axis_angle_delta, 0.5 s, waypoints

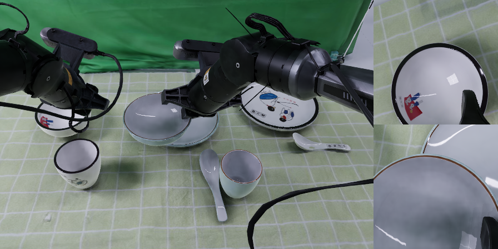R 443 19 97, 40 33 -85, 25 -94 -25, 4. L 454 225 109, 59 4 -81, -22 -95 -20, 35. Camera 16 34 508, 69 -2 -72, 0 -100 3

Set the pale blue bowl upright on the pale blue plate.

right position: 7.1 -3.8 -1.1; rotation: 0.05 -0.08 -1.00 12.0; gripper: 0.0
left position: 0.3 -0.1 -0.1; rotation: 0.72 0.10 0.69 0.2; gripper: 3.4
